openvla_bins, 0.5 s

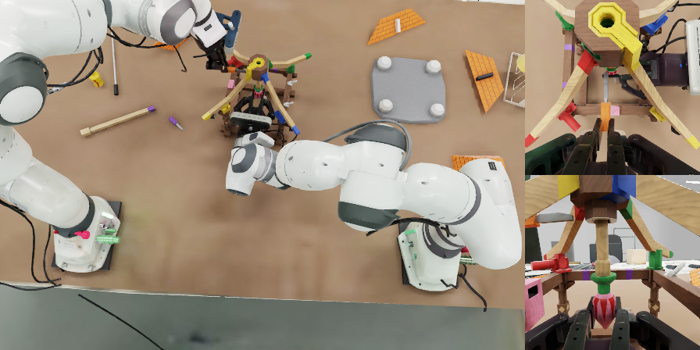R -12 -270 1267, 17 -92 35, 99 16 -5, 26. L -114 -324 1162, 25 39 89, -17 92 -35, 11. Camera 1205, 2 -35 -94

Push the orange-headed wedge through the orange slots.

128 125 119 128 128 128 0 128 128 128 128 128 128 0
